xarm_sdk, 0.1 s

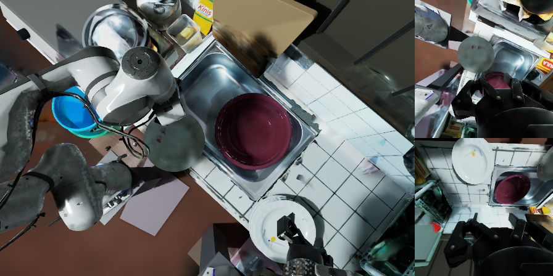R 352 -233 388, 50 0 -87, 0 100 0, 89. L 363 260 279, 1 -6 -100, 93 35 -1, 61. Camera 303 59 1082, 8 7 -99, 67 -74 0
right.set_servo_cartesian([352.5, -233.3, 387.9, -179.9, 29.7, -179.7])
right.set_gripper_position(850)
left.set_servo_cartesian([363.0, 259.6, 278.9, -179.6, 3.4, 110.8])
left.set_gripper_position(586)

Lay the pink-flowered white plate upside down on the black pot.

left.set_servo_cartesian([364.5, 223.0, 244.8, -171.3, -2.6, 85.9])
left.set_gripper_position(512)
